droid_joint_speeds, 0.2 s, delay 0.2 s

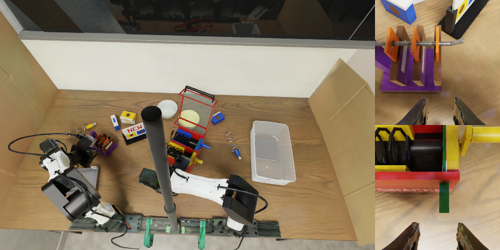R joints 71 95 72 -67 35 95, 189 -6 137, 53 -20 -83, -40 -92 -3, 33. L joints 47 88 56 -43 44 70, 287 393 123, 63 -33 -71, -46 -89 0, 24. Camera -112 -36 1008, 54 0 -84, 3 -100 2

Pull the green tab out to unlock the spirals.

[-0.01, 0.01, 0.01, 0.01, 0.00, -0.01, 0.63, 0.00, 0.00, 0.00, 0.00, 0.00, 0.00, 0.74]
